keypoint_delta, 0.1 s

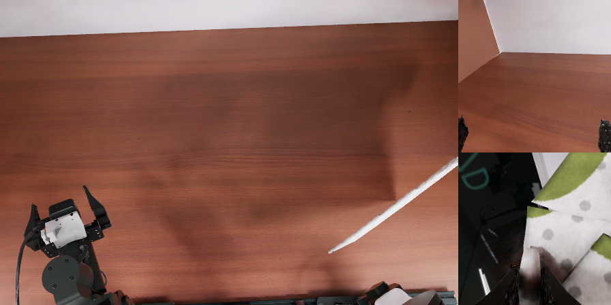R 372 349 217, -7 23 97, -32 92 -24, 12. L -329 712 188, -43 9 90, 89 18 41, 88. Camera 895, -1 93 37, 100 1 0

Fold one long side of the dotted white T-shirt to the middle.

R490520515483524493493503496 L500500500
